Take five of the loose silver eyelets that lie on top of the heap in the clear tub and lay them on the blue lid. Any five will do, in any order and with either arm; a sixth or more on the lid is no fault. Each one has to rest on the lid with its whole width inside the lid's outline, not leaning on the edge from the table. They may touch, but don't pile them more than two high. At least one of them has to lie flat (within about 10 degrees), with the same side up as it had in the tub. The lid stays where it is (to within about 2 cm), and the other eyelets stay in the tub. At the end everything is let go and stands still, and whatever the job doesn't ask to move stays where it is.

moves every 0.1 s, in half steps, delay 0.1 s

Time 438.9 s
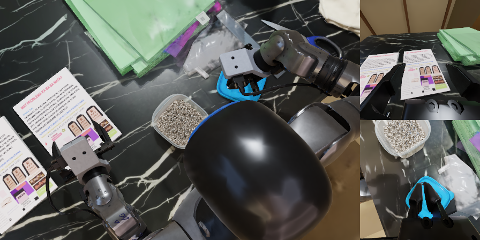C576 R531722326444582485479504598005e585674301 L447705295451534580586501552082e495695225

R530540535505518505500
R516534523505508503500
R509528512
R503516503
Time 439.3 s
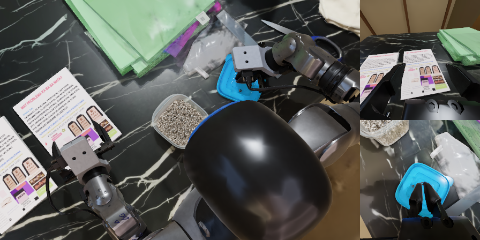C576 R534728330442581490486502599005e586676299 L447705295451534580586501552082e495695225

R501506502
R501498502501498502514
R499498502501498502509
hold
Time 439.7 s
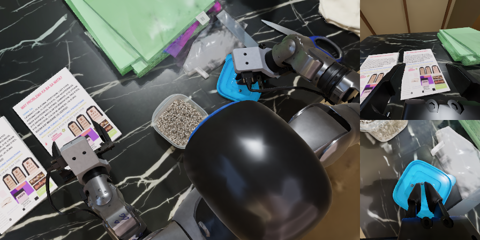C576 R534729330442581490485502599015e585676299 L447705295451534580586501552082e495695225

hold
hold
hold
hold
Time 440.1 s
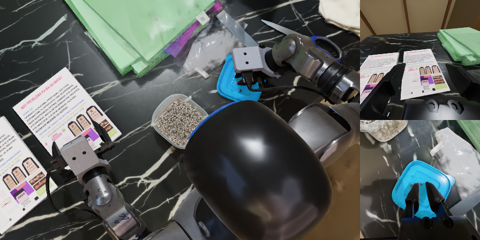C576 R534729330442581490485501599014e586676299 L447705295451534580586501552082e495695225

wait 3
R500482500
R500466500
R480442489500490500500
R461428479500480500500
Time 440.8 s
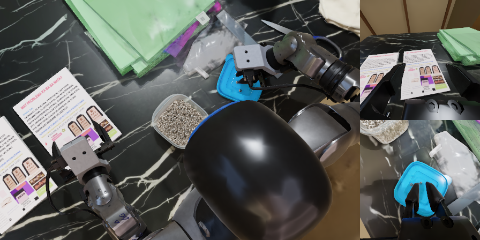C576 R534724330443581490483501599014e585675301 L447705295451534580586501552082e495695225

R427432459498468501500
R404442443498460501500
R391468426496452499500
R396490420495450495500
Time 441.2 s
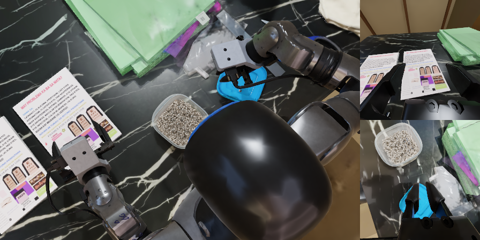C576 R517712324444580478460498592014e579674309 L447705295451534580586501552082e495695225

R410512427494450493500
R422526434495450491500
R443538449497456490500
R452542459498458494500
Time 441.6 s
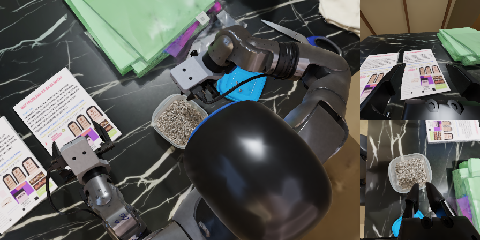C576 R500714312456580459433501574014e564677317 L447705295451534580586501552082e495695225

R473542476501472496500
R484538488501482498500
R495522495502492499500
R493508498
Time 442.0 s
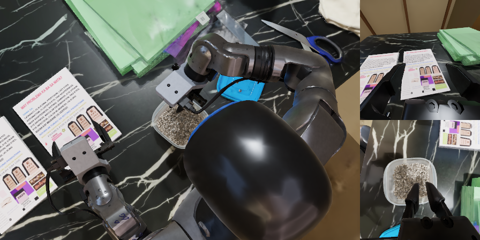C576 R498720309462581455426503567014e559679318 L447705295451534580586501552082e495695225

R493498498
R493498498
R493498498
R493498498
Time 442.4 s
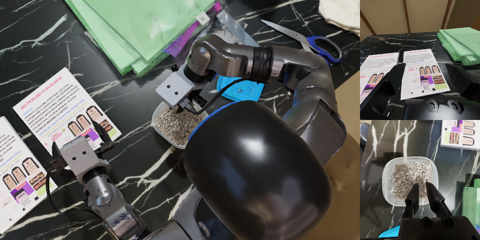C576 R498720309462581455426502567014e558679317 L447705295451534580586501552082e495695225

R494498500
R496498501
hold
hold
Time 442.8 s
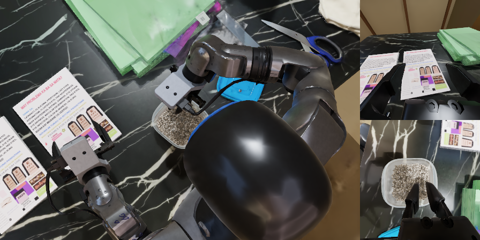C576 R497720309462581455425502567014e558679317 L447705295451534580586501552082e495695225

hold
R500502500
R500506500
R500512500
R501514498
R501514498
R503512497
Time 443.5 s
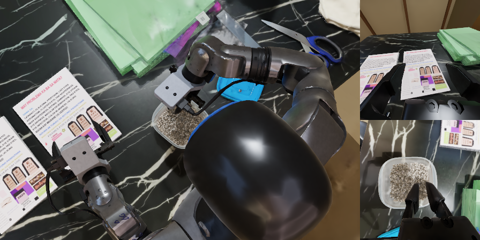C576 R497721310461581455425501567014e558679317 L447705295451534580586501552082e495695225

R503510497
R503508497
R501504498498500499495
R501504498498500499495
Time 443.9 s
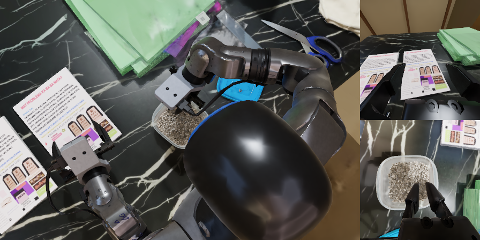C576 R497722310461581455426501567012e558680317 L447705295451534580586501552082e495695225

R503502497498500499495
R503502497499500498495
R502502499499500498495
hold
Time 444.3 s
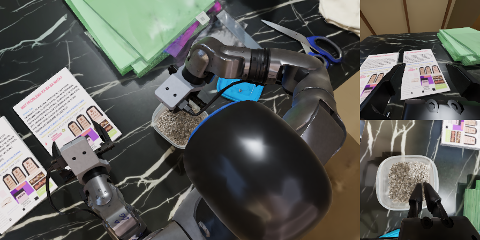C576 R497722310461581455425501567005e558680317 L447705295451534580586501552082e495695225

hold
hold
R502502499500500500505
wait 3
R499484496
R497468495
R504450501500508500500
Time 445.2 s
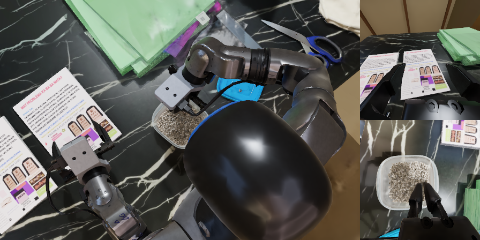C576 R497721309462581455426502567005e559679317 L447705295451534580586501552082e495695225

R509440510501516502500
R545450538501532504500
R573464557499540504500
R597482577502548506500
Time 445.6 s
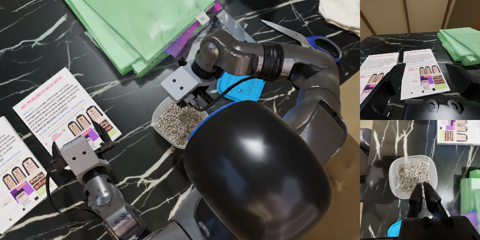C576 R507716313459582461437506578005e566676316 L447705295451534580586501552082e495695225

R594486587505550509500
R587500586507550511500
R579508587509550510500
R564520576508548508500
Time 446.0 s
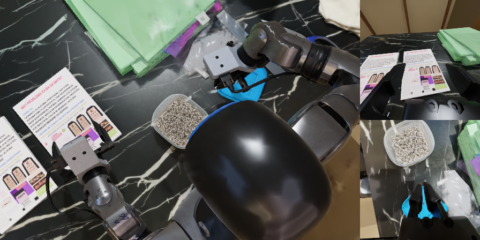C576 R526719326447582477467505594005e582673307 L447705295451534580586501552082e495695225

R555528568510544506500
R536534548508530506500
R528540536505520503500
R516532523504510501500
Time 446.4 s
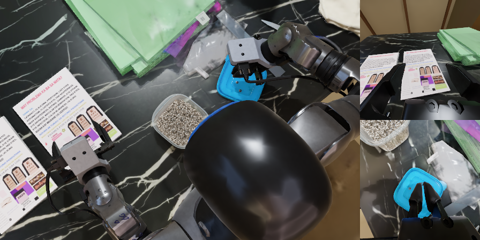C576 R532725333442581488483503599005e584674303 L447705295451534580586501552082e495695225

R509528512
R503514505
R502504506
R501498504502498501514
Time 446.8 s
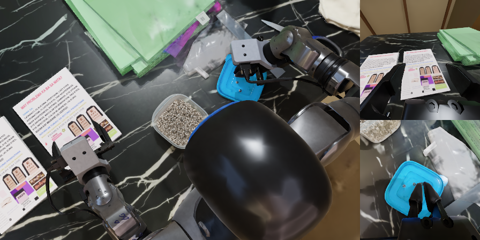C576 R534729334442581489485503599007e584676302 L447705295451534580586501552082e495695225

R499496504502498501510
R499496504502500501505
R501498504
R501498502
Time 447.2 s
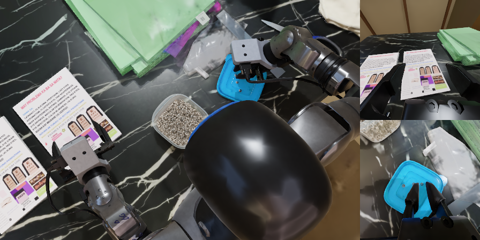C576 R534729334442581489485502599015e584676302 L447705295451534580586501552082e495695225

hold
R501496502
R501498502
hold
hold
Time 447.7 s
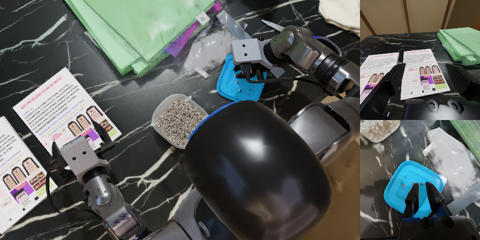C576 R534728335442581490485501599015e584675303 L447705295451534580586501552082e495695225

hold
R500482500
R500464500
R479442485500492500500
R458430468498486501500
R426434439498478501500
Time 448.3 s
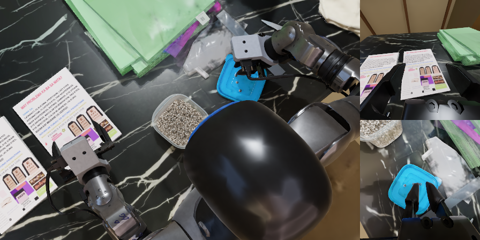C576 R531721333443581489481500598015e584673304 L447705295451534580586501552082e495695225

R404444420496476501500
R392468405496470499500
R396490399495470495500
R410512404494468493500
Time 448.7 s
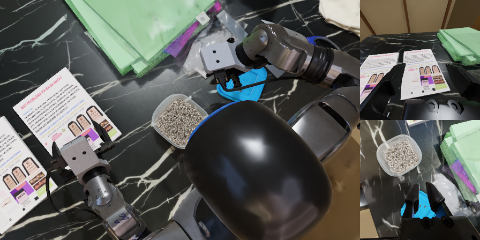C576 R511711320443579480465498594015e576675311 L447705295451534580586501552082e495695225

R425526412495468491500
R445538432497472490500
R454544446498474492500
R475544467498484494500
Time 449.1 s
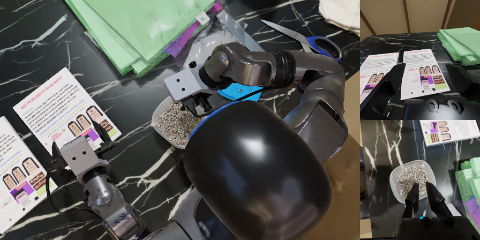C576 R499715308449580469449501586015e564679315 L447705295451534580586501552082e495695225

R482540478499488498500
R491524490502494499500
R494512493
R498502494
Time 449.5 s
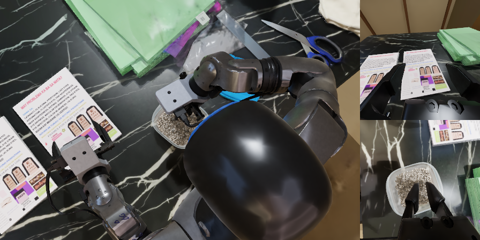C576 R497720306451581467446502584015e561681315 L447705295451534580586501552082e495695225

R498502494
R497500495
R497500495
R497500497
hold
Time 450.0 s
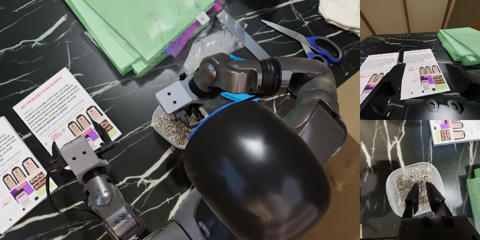C576 R497720306452581467445502584015e561681315 L447705295451534580586501552082e495695225

hold
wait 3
R500504500
R499508498
R500512500
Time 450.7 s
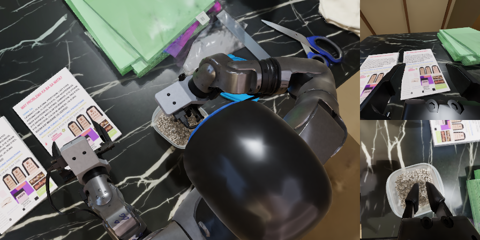C576 R497720305451581467445501583015e561681315 L447705295451534580586501552082e495695225

R502514499
R502514499
R502512499
R502510499
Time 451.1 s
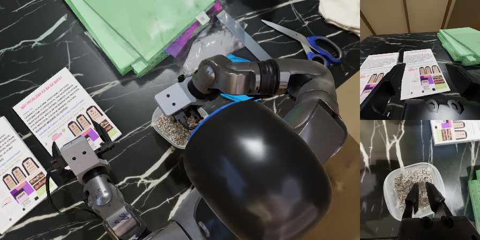C576 R496722305451581467445501583015e561682314 L447705295451534580586501552082e495695225

R502508499
R502504499499500498495
R504504499499500498495
R504502499499500498495
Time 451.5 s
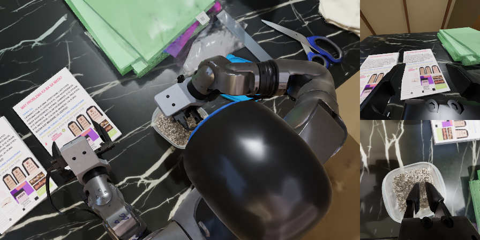C576 R496722305451581467445501583009e561682314 L447705295451534580586501552082e495695225

R502502501499502498495
R502502501499502498495
hold
hold
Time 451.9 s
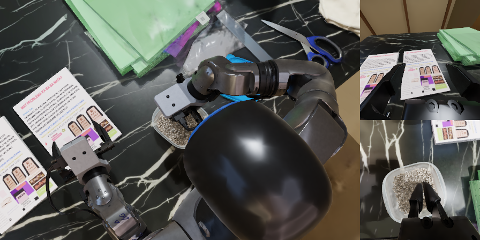C576 R496722305451581467445501583004e561682314 L447705295451534580586501552082e495695225

hold
R502502499499500498505
hold
hold
hold
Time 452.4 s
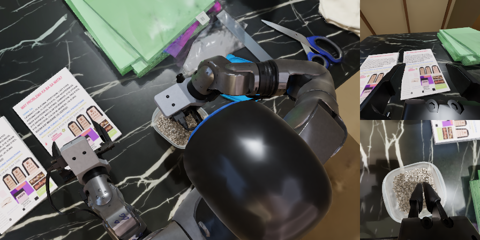C576 R496722305452581467445501583004e560682314 L447705295451534580586501552082e495695225

R502484501
R502466499
R512448505499504502500
R517438510500510506500
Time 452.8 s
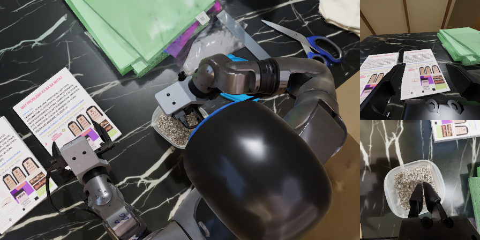C576 R498719306453582468446502584004e563680315 L447705295451534580586501552082e495695225

R556452533499518504500
R587466547499522504500
R611484566502526506500
R606486573506526513500
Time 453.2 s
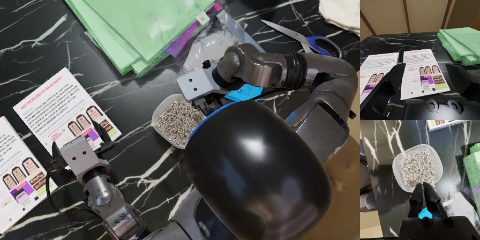C576 R517716314451583474462506592004e577675309 L447705295451534580586501552082e495695225

R597498576507528512500
R587504578509528512500
R572518568509526510500
R563530558506524509500
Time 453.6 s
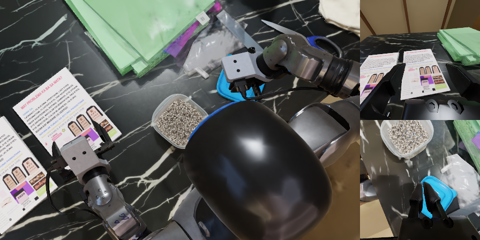C576 R533720323445582484478504597004e588671301 L447705295451534580586501552082e495695225

R544538540506516507500
R534542528505510503500
R518534514
R510530506
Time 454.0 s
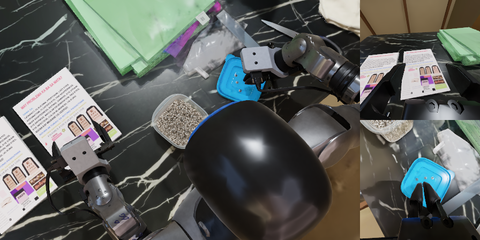C576 R539727329442581490486503599004e589673297 L447705295451534580586501552082e495695225

R502516501
R502506499
R499500498502498501514
R500498500502498501510
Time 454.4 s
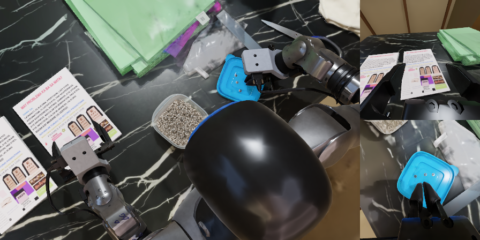C576 R539729329443581490486502599007e588674297 L447705295451534580586501552082e495695225

R499498498501498502506
hold
hold
hold
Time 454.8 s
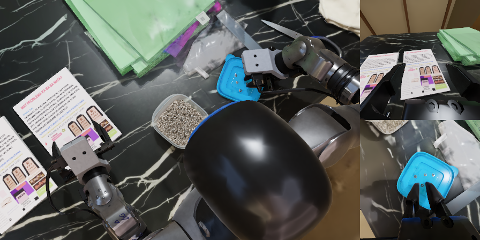C576 R539729329442581490485502599014e588674297 L447705295451534580586501552082e495695225

hold
hold
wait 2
R499480502
R498462501
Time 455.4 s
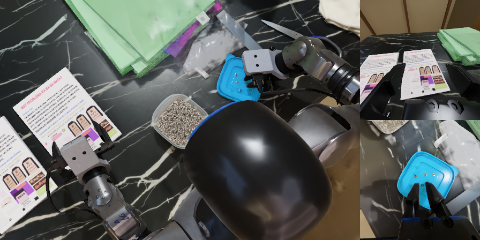C576 R540727329443581490485501599014e589672297 L447705295451534580586501552082e495695225

R476440481501490502500
R455428464501482502500
R422432434501470502500
R404444412500464500500
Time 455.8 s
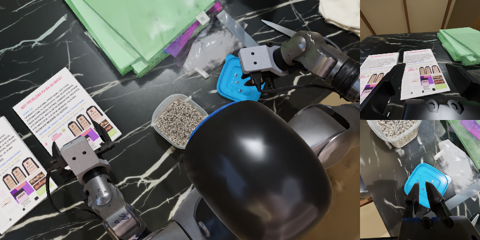C576 R533717325443581486476500597014e588670300 L447705295451534580586501552082e495695225

R393468394498456499500
R397488387495456497500
R411510391494456493500
R426524400495456491500
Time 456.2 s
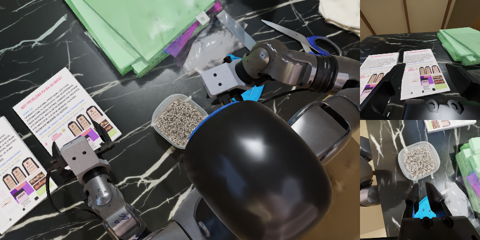C576 R510711306447579469448499585014e577674310 L447705295451534580586501552082e495695225

R447538419497458490500
R460544434498462492500
R477546459498476492500
R483540474499484496500
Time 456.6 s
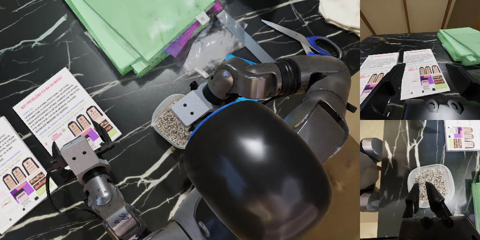C576 R503716297456580459434501575014e567678315 L447705295451534580586501552082e495695225

R493526489501492498500
R495510495502494501500
R495500497
R495498497
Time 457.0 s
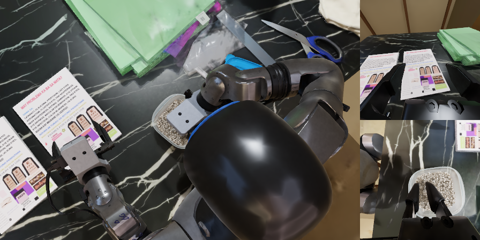C576 R503720296459581458431503573014e564680315 L447705295451534580586501552082e495695225

R495498497
R495498497
R495498497
hold
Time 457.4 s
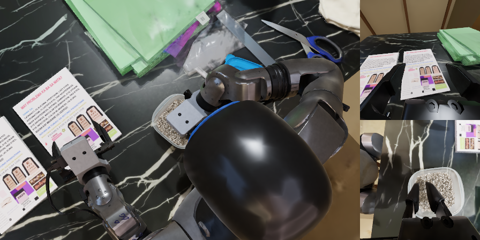C576 R503720295459581458431502572014e564680315 L447705295451534580586501552082e495695225

hold
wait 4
R500504500
R499508498
R499512498
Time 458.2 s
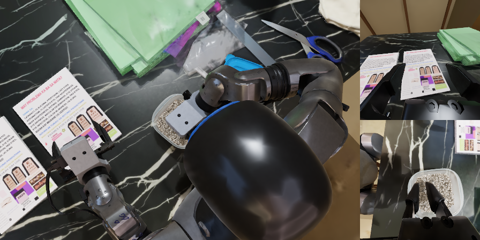C576 R502720295458581458431502572014e564680315 L447705295451534580586501552082e495695225

R499514498
R502514499
R502512499
R502510499
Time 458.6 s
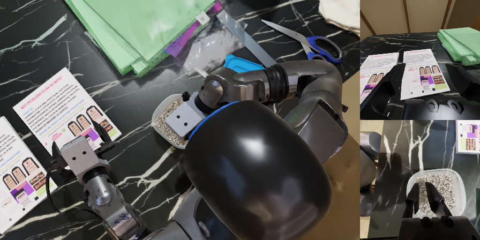C576 R502722295458581458431501572014e564681314 L447705295451534580586501552082e495695225

R502506499
R502504499499500498495
R504504499499500498495
R504504499499500498495
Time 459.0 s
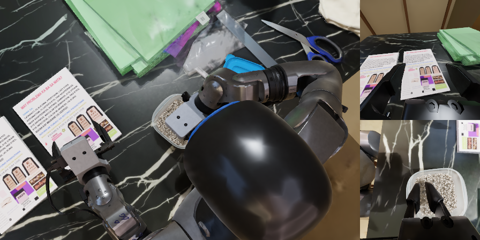C576 R502722295458581458430501572008e564681314 L447705295451534580586501552082e495695225

R502504499500500500495
hold
hold
hold
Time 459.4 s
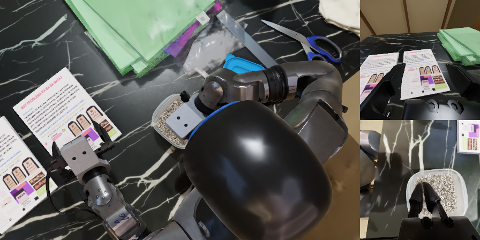C576 R502722295458581458430501572004e564681314 L447705295451534580586501552082e495695225

hold
R502502501499502498505
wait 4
R499486498
R499470496
R502452501500506500500
R504440507499508504500
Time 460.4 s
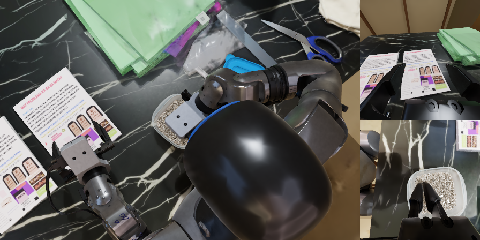C576 R503718295458582460433502574004e566679314 L447705295451534580586501552082e495695225

R531450537499518504500
R554462562499524504500
R575476588501532504500
R574478598503534510500
